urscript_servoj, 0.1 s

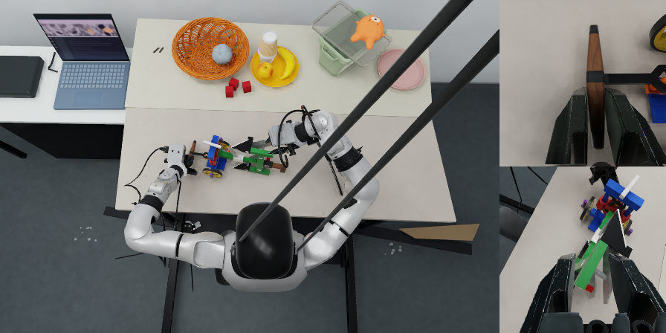R joints -100 -60 57 12 49 24 81, 282 -20 245, -8 69 -72, 94 29 17, 27. L joints -32 88 -44 -4 -93 19 0, 325 243 32, 72 -25 -65, -20 -97 15, 12. Camera -37 39 1046, 31 0 -95, 1 -100 1
servoj([-1.7472, -1.0395, 0.9918, 0.2096, 0.8631, 0.4261, 1.4068]) # right
rq_move(172) # right
servoj([-0.5616, 1.5310, -0.7710, -0.0755, -1.6148, 0.3286, 0.0056]) # left
rq_move(217) # left

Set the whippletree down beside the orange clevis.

rq_move(169) # right
servoj([-0.5550, 1.5267, -0.7753, -0.0697, -1.6068, 0.3208, 0.0021]) # left
rq_move(255) # left
